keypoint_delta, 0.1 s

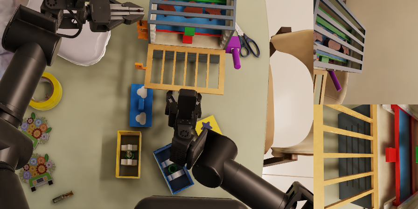R 81 1058 278, 8 56 82, 99 0 -10, 56. L -50 878 440, 96 26 12, 13 -1 -99, 6. Camera 1168, 0 97 22, 100 0 0

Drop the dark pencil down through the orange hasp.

R497474489503488506494488508 L500464500499500505501500492
